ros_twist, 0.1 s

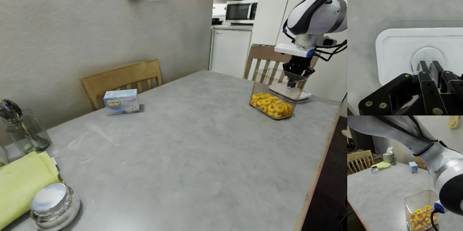R 501 -473 60, 0 0 -100, 91 -42 0, 13. Camera 371 419 365, 60 -59 -53, -71 -70 -3

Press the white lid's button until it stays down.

twist: {linear: {x: -0.001, y: -0.001, z: -0.027}, angular: {x: 0.00, y: 0.00, z: 0.00}}
gripper: {position: 0.000}
